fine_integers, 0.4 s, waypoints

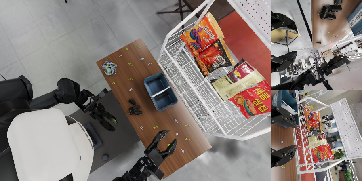R 411 -235 187, 97 16 -20, 11 -96 -25, 56. L 183 -39 82, 22 -93 -28, -34 -35 88, 58. Camera 303 -63 1002, 10 15 -98, 83 -56 0
41073,-23500,18742,-22430,1111,-17942,5616,18267,-3935,8233,18764,-1733,4532,5812

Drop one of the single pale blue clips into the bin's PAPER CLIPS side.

38740,-24223,19615,-22919,2678,-12203,2094,23175,2878,11088,20608,-2833,3612,2097
